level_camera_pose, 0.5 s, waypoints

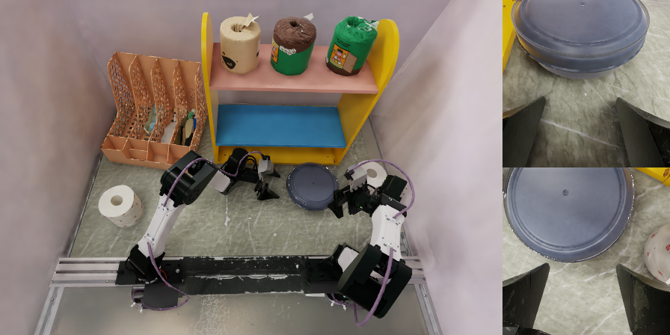R 347 859 402, -43 63 65, 86 7 50, 86. L 142 925 489, 98 16 -9, -9 -3 -100, 90. Camera 944, 4 85 52, 100 -4 0
R587715350457563565586507550086 L535731372598516491491497400090

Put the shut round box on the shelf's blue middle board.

R585722349435525571574503567090 L540730373599514492492498400090
